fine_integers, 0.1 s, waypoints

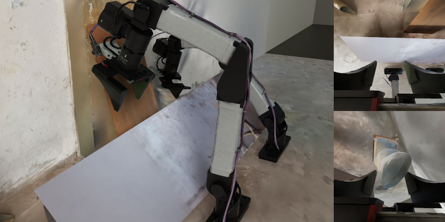R 503 -311 123, 31 -2 -95, 79 -56 26, 87. L 280 277 315, 48 0 -88, 2 -100 1, 87. Camera -260 922 631, 50 -78 -39, -84 -54 -1
50283,-31081,12259,26101,13854,3964,8700,27999,27693,31539,30361,385,7721,8700

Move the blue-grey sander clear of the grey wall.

50836,-30849,12991,25788,13488,4591,8700,27998,27692,31542,30361,385,7721,8700
